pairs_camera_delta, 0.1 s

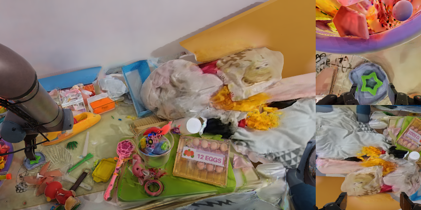R 527 -235 744, -10 31 94, -97 18 -16, 88. L -521 200 1136, -14 76 64, -24 -65 72, 56. Camera 964, 0 -74 -67

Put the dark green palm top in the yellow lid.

L: position x=+21 y=-36 z=-17 rotation rx=-0.3 ry=+10.4 rz=+7.9 grip=+1
